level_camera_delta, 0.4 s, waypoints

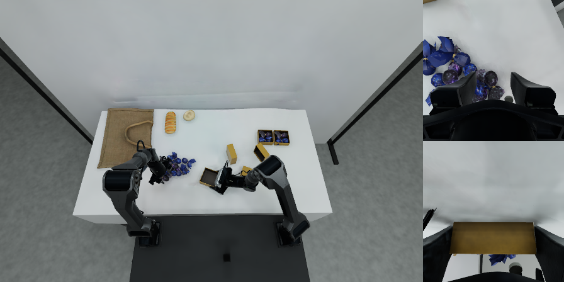R 18 1125 381, -72 64 28, -36 0 -93, 85. L -232 1055 374, 17 98 -7, -54 3 -84, 52. Camera 1141, 0 88 48, 100 0 0

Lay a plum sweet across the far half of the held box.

R500500500500500500498 L505514502495495499499
